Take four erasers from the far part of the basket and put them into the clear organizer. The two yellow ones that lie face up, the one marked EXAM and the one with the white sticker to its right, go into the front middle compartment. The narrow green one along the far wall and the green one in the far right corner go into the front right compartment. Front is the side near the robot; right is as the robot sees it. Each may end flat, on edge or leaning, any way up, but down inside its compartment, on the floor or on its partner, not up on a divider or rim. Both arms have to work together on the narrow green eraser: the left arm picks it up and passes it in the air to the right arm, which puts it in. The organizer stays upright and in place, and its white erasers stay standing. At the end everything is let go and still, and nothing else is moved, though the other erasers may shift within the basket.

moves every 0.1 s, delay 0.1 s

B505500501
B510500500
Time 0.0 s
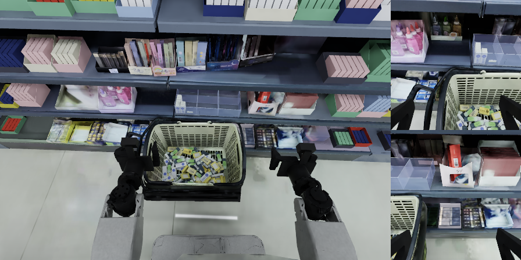C560 R579659321503541591600500497089e570643164 L454654324500536593600498501089e462644165 E500560

B515500500
B518500500
B519500500
B520500500
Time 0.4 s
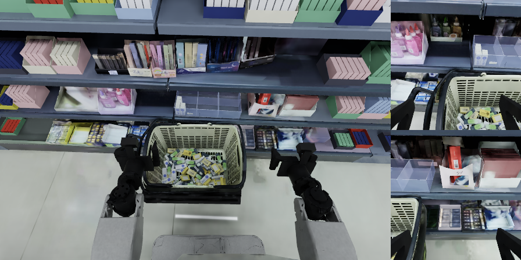C560 R577658326503541591600500497089e567642168 L452653330500536593600498501089e459643171 E500560

B520500500
B520500500
B520500500
B519500500
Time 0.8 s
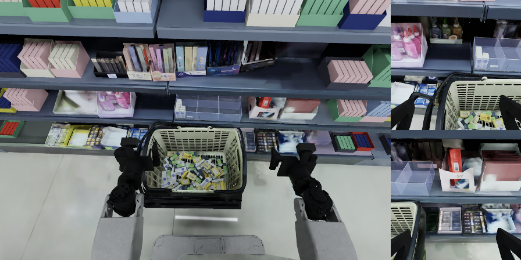C560 R581650322504541591600500496089e569634164 L455645327501536593600498500089e461635168 E500560

B519500500
B519500500
B520500500
B520500500
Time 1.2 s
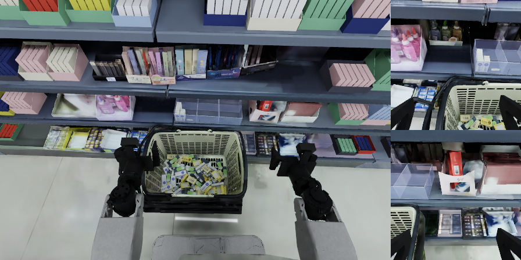C560 R582661321503541591600500497089e572644163 L457656324500536593600498501089e464646165 E500560

B520500500
B520500500
B519500500
B519500500
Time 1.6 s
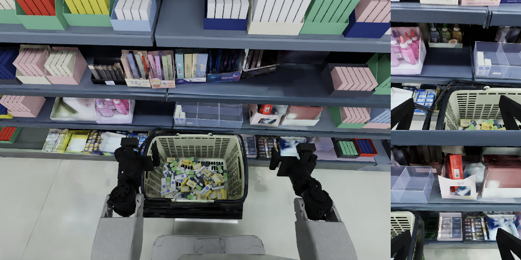C560 R579657320504541591600500496089e567640162 L453652325501536593600498500089e459642165 E500560

B519500500
B520500501
B520500500
B515500500
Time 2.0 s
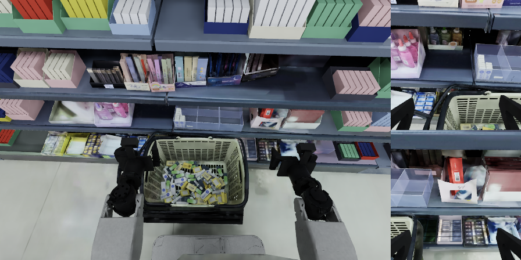C560 R580656323503541591600500497089e570639165 L454651326500536593600498501089e462640167 E500560

B510500500
B505500500
hold
hold
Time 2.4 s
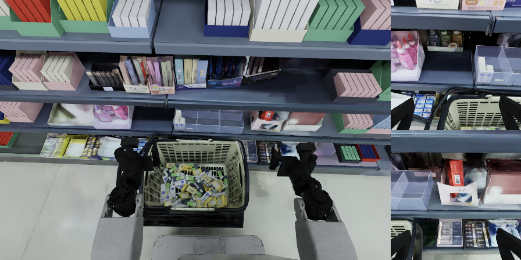C560 R582656321503541591600500496089e571640163 L456651325500536593600498500089e463641166 E500560

hold
R492505501499497499500 L499501500499503502500
R485510502497494498500 L498502499498505505500
R475516502496491496491 L497504499497508509500
R473518503495489494491 L496504499497509511500
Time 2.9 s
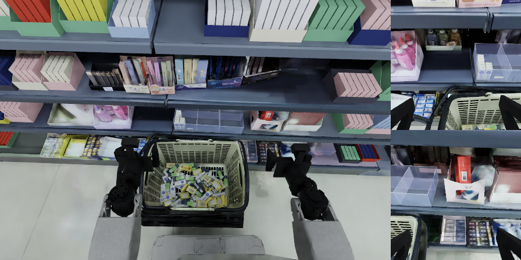C560 R578659321499543590600498501087e573640163 L456652325503537593600502496089e459641166 E500560

R478515503496491496495 L496503499497508508500
R480515504496491496494 L496504499497508508500
R476517504496490495493 L497504499496509509500
R472519504495488495496 L496504499497509510500
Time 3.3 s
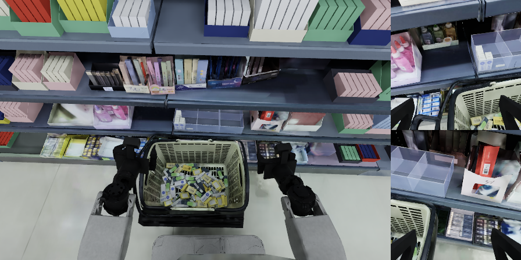C560 R567666322490548587599493515076e579641166 L455654324509542590598513484089e447640166 E500560

R474518504495489495493 L495503500497509510493
R475518505495489494493 L496504500497510510493
R475517505496489495495 L496503500497509510500
R474518505496489495493 L495503500497509510500
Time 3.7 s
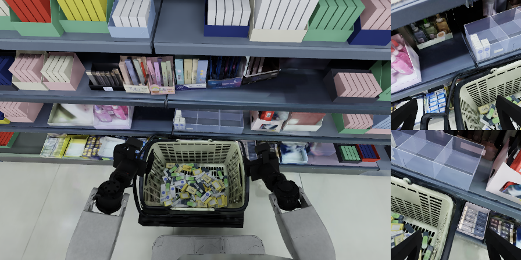C560 R555674323480556581594489531066e585643172 L454656323514548587593524471082e434638168 E500560

R475519505495489494493 L497503500496510510500
R476517505495489495500 L496503501497509510500
R476516506496489495493 L494502502497509510500
R476518506496489494493 L496503500497510510500
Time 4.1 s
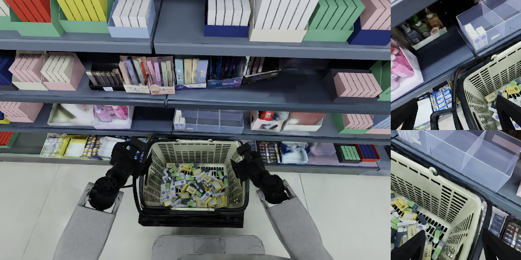C560 R544681324471562573587486547058e591644180 L453658323518554582585534459082e421634171 E500560

R476518505496490495500 L496503500497510510500
R476518506496489495495 L495502501497509510494
R476520506495489495495 L495503501497510510494
R479519507495490495500 L496502501497509509500
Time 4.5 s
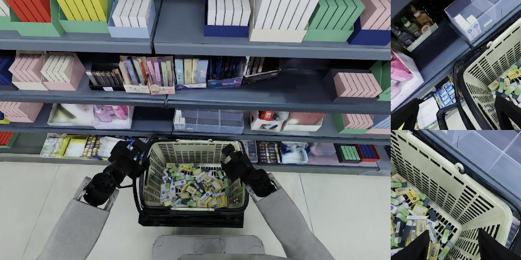C560 R533689324465569563578484561049e594646190 L452660322522560577574542446078e409630176 E500560

R480520508496490495500 L494503501497509510500
R478523507496488494500 L495502501497510511500
R481523507496489495500 L495502500497509510500
R483523509496490495494e496502530 L494502501497509510495
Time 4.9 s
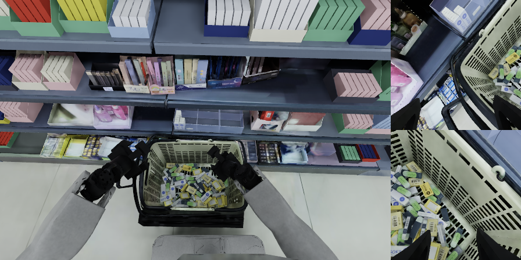C560 R522699325460576552566484574047e595647202 L451662321523567571560547435076e399624182 E500560

R484525509496490494494e494502531 L496503501497509510495
R483524508496490495500 L497504501497509510500
R479524506496489496500 L496502502497509510500
R482526509496489495500 L498503501496509510500
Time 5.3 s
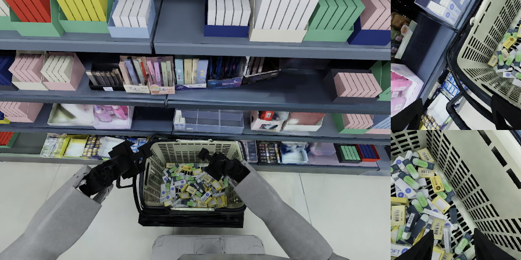C560 R515710326459582540553485584041e595648213 L451665320523573564545551426071e390618188 E500560

R486525510496490495500 L498503502497508510500
R484524510496490496500 L498502503497508510500
R482526510496490496500 L499503502497509510500
R483525509497491496500 L499502503497509509500e490492518
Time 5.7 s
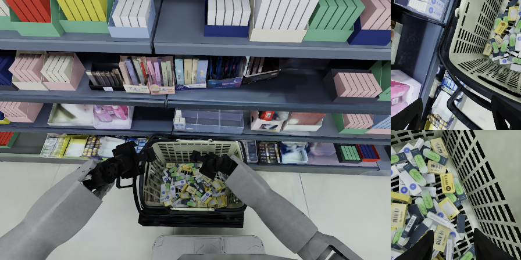C560 R509721327459587528539488591041e591647225 L451668319521580557529551419071e384614196 E500560

R483525510498494498500 L498502504497509511495
R484525510499496499500 L500504503497510511495
R487521507 L501502502497508508500
R487517505 L496499506499506507500
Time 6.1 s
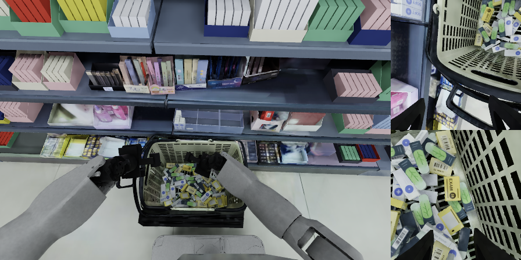C560 R504732330460589522531490595041e584647234 L452671318517586549511548413067e380611203 E500560

R489515506 L497499505499505507500
R491515505 L500501501498505506500
R492511505 L499500502499504505500
R493509504 L499499503499503504500
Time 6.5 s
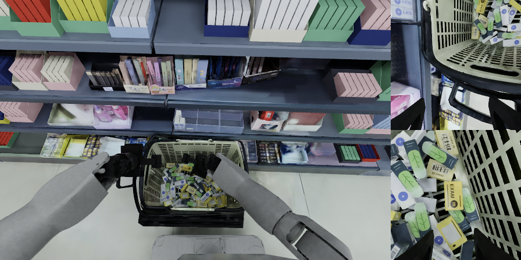C560 R501739332460589522531490595041e578646237 L452672318513588546501546411067e379609208 E500560

R495504503 L499498503e502503501
R496503502 L499498503500502501500e503504499
R496504503 L500499502500502501500
R495506503 L503504496499502502500
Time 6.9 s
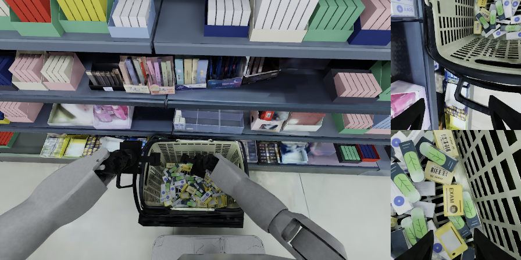C560 R499741332460589522531490595041e575646239 L450671320510588546497546411067e379609210 E500560

R494506502 L503504497499502502500
R494505502 L501501501499502502500
R496503502 L500498503
R498500502 L500497504
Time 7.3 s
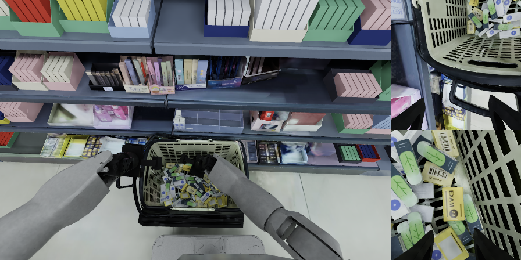C560 R498744333460589522531490595041e573646240 L451673318509590543493544410067e379609210 E500560

R499499502
R498499501
R498499501
R498498501
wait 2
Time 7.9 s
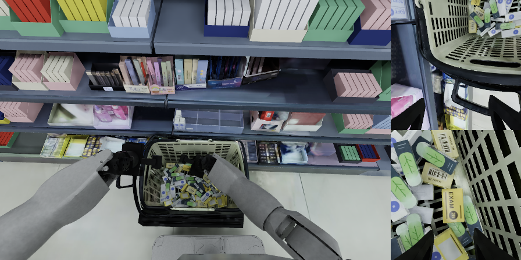C560 R498744333460589522531490595041e572646240 L451673319509590543493544410067e379609211 E500560

hold
R498506502
R496512502
R494515502
R493513501
R494510502
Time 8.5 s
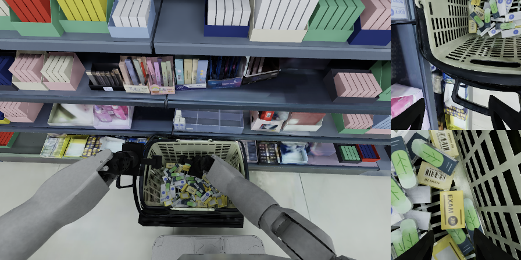C560 R496748334460589522530490595041e568645242 L451673319509590543493544410067e379609211 E500560

R496507502499499500500
R497507502
R497507502
R497506502
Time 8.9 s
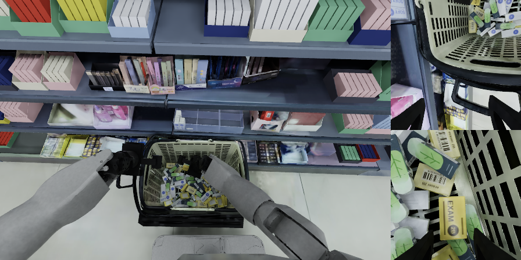C560 R495752335460589522530490595041e564644245 L451673319509590543493544410067e379609211 E500560

R496506501
R497504501
R499501500500501500478
R500500500500501500478
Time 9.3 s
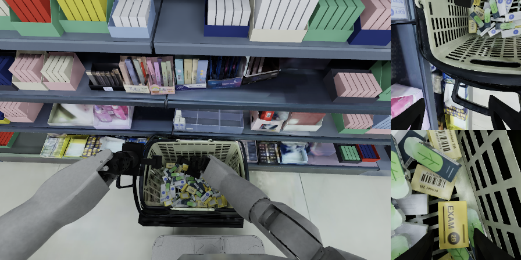C560 R494753335460589521530490595036e561643247 L451673319509590543493544410067e379609211 E500560

R501500499500500500489
R501500500500500500491
R501501499500500500491
R500500499500500500491
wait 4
R500492500
R501485500
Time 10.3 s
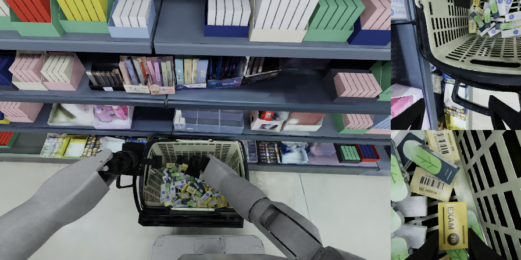C560 R493753336460589522530490595029e562643247 L451673319509590543493544410067e379609211 E500560

R503475499501498498490
R508471497501497496490
R510471495504492493490
R512474494506488491490
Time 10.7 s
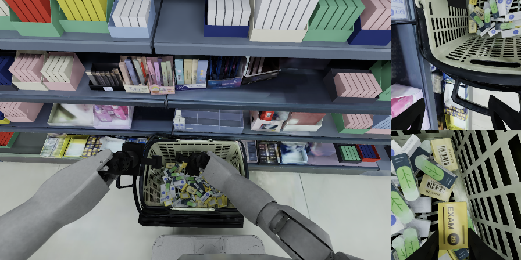C560 R493742335462590522526487596029e569645244 L451673319509590543493544410067e379609211 E500560

R513475494506486489490
R515474496507487488490
R514471500508487488490
R513470501508487489490
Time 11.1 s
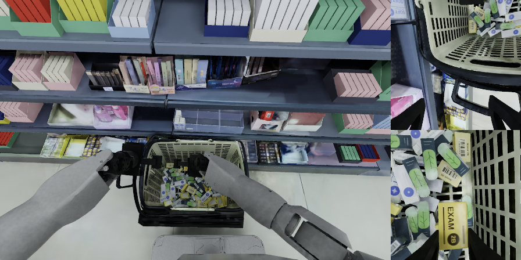C560 R496734330472593523504477597029e581644243 L451673319509590543493544410067e379609211 E500560

R513471501507486489490
R513472500507486488490
R513472501508487488490
R512470502508487489490
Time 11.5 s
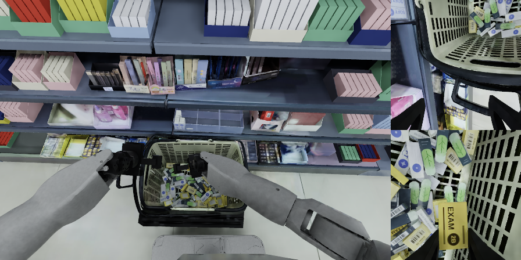C560 R500723328482595527481469593029e591641248 L451673319509590543493544410067e379609211 E500560

R512471501508487489490
R513471501508486488490e520487514
R512470501508486488490e518488513
R510470500507487489490
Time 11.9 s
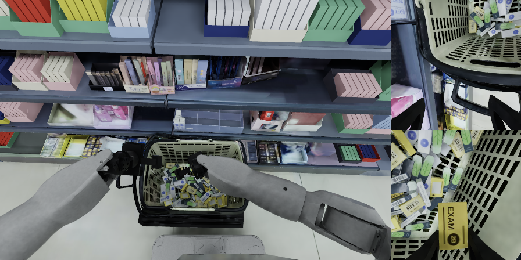C560 R504713326492593535458465584029e600636255 L451673319509590543493544410067e379609211 E500560

R510471499507486489490
R511469503508486489490
R511469509508487489490
R509470512508487488490e510485518
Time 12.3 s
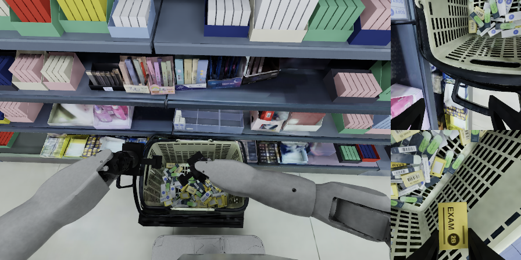C560 R508703324499591542437467570029e606630261 L451673319509590543493544410067e379609211 E500560

R507472519509487488490e506485519
R504474521509487489490
R505476524508487489490
R506474528509487488490
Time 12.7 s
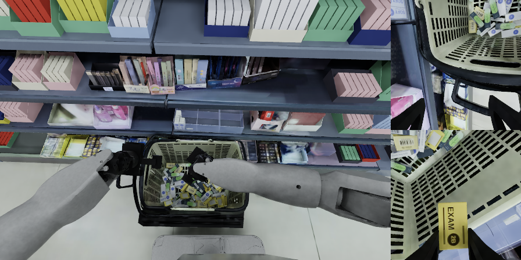C560 R510694329505585552420472553029e608624268 L451673319509590543493544410067e379609211 E500560

R505474530509487488490
R504475528509487488490
R504476527509487488490
R505475527509487488490e503489509
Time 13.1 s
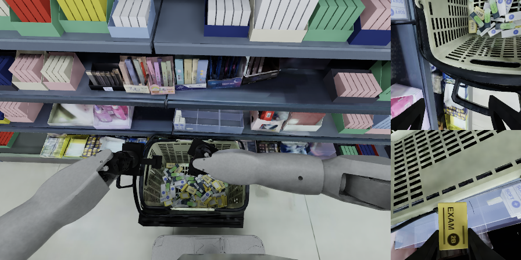C560 R511685339507578563408482534029e609617276 L451673319509590543493544410067e379609211 E500560

R505475528509488489490e504492506
R506477526508488489490
R506487524505489489490
R505488530505491492490e501494505
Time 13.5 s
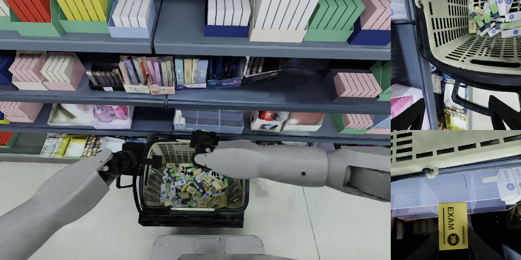C560 R512677348507569572401494515029e610613280 L451673319509590543493544410067e379609211 E500560

R504489526505496496490e499501499
R504500519502499498490
R504512510
R504511513498500498490
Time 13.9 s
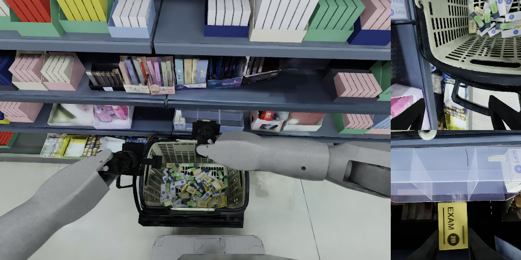C560 R514674358506565576400499508029e610612281 L451673319509590543493544410067e379609211 E500560

R501504514
R498502511e495506497
R499501510500500500490e496506496
R501504507
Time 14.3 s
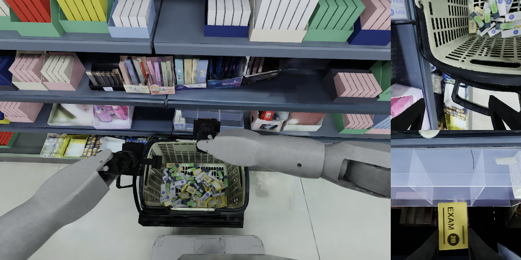C560 R515675363506566575400500508029e608613281 L451673319509590543493544410067e379609211 E500560

R501508503
R501506506498500500490
R500504507
R500501506
